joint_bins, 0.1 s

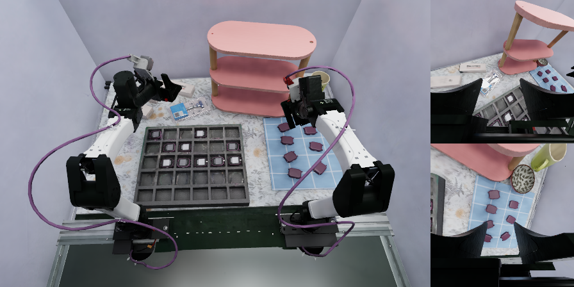R joints 6 79 69 -41 7 -15, 345 -296 190, 63 -6 -78, 23 -94 26, 64. L joints -4 87 65 11 29 -9, 459 185 278, 83 -54 -15, -50 -83 24, 91. Camera -197 9 938, 51 1 -86, -2 -100 -3

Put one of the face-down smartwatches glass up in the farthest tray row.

126 122 122 125 121 119 178 128 128 128 128 128 128 255
